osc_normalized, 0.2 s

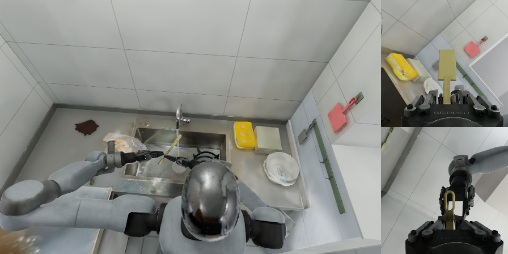R 308 183 514, 13 98 17, -54 -7 84, 14. L 317 206 531, 30 -95 -10, -61 -27 74, 37. Camera -149 42 1443, 57 3 -82, 8 -100 2

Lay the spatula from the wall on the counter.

[0.000, 0.000, 0.000, 0.000, 0.000, 0.000, 1.00, 0.019, -0.054, -0.013, 0.001, 0.003, -0.014, 0.28]
